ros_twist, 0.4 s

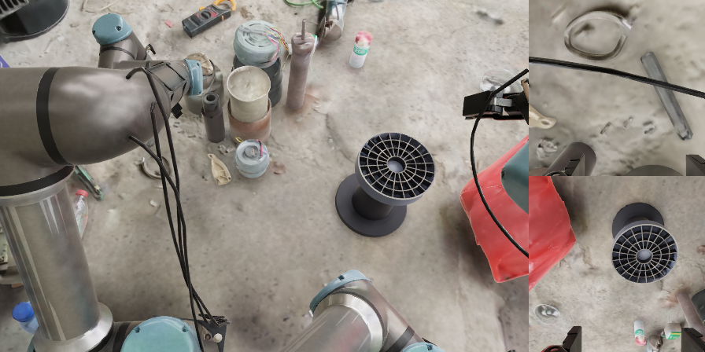R 372 -271 550, 48 -2 -88, 1 100 -2, 88. L 635 374 121, 9 -20 -98, 62 78 -10, 88. Camera -12 57 1034, 45 3 -89, 10 -100 2

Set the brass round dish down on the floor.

right_twist: {linear: {x: 0.000, y: 0.000, z: 0.000}, angular: {x: 0.00, y: 0.00, z: 0.00}}
right_gripper: {position: 0.088}
left_twist: {linear: {x: -0.005, y: -0.058, z: 0.082}, angular: {x: -0.16, y: -0.18, z: -0.50}}
left_gripper: {position: 0.087}
